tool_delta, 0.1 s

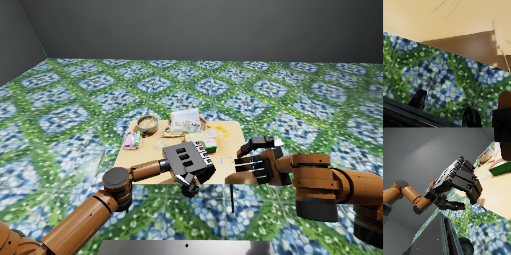R 190 565 466, -98 12 18, -11 -99 4, 25, tips -97 -80 143, -87 -103 147, -63 -118 143, -37 -90 43, -19 -109 35. L 40 629 396, 7 99 -13, 47 8 88, 31, tips -97 79 144, -92 108 143, -70 127 142, -37 90 42, -19 109 34. Base. Camera 660, 1 65 76, 100 -2 0

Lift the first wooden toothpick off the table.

R500500500500500500499t500500500i500500500r500500500l500500500 L502500507500500500499t500500500i499501500m500500499r500500501l500500500 B500500500
